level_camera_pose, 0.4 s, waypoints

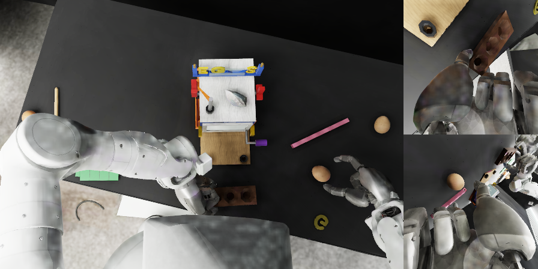R 375 947 24, -59 79 17, -46 -16 -87, 71, tips -57 -55 200, -55 -142 201, -24 -78 96, -5 -82 91, 16 -87 80. L 39 976 -31, 74 68 1, 5 -5 -100, 52, tips -50 65 199, -50 128 200, -25 77 99, -5 79 94, 14 83 85. Camera 1012, 0 99 15, 100 0 0
R594737256441579517454484413071t500500500i500500500m500500500r500500500l500500500 L510744242574568501505495400052t500500500i500500500m500500500r500500500l500500500

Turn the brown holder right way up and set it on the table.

R594737256441579517454484413074i500501500 L510745242574568501505496400030
